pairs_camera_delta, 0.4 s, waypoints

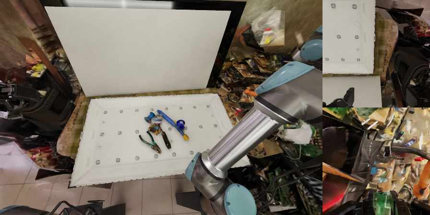R 697 -155 802, -7 56 82, -98 14 -17, 31. L -430 -27 397, -14 11 98, -99 6 -15, 88. Camera 751, 7 -57 -82

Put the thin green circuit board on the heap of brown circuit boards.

R: position x=-4 y=+18 z=+27 rotation rx=-0.1 ry=-0.2 rz=-0.1 grip=-31
